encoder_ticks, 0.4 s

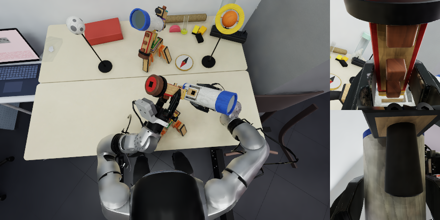R joints -71 -63 102 22 -46 71 -81, 314 -115 248, 24 88 41, -86 39 -33, 60. L joints -60 30 -38 -41 -84 4 59, 303 -34 311, 84 -51 18, -52 -66 54, 31. Camera 138 0 703, 27 -1 -96, -5 -100 0
1241,1332,3212,2295,1529,2861,1126,60,1367,2392,1617,1579,1089,2094,2716,31

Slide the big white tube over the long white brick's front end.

1192,1335,3265,2251,1473,2891,1192,47,1365,2390,1618,1583,1089,2096,2720,19
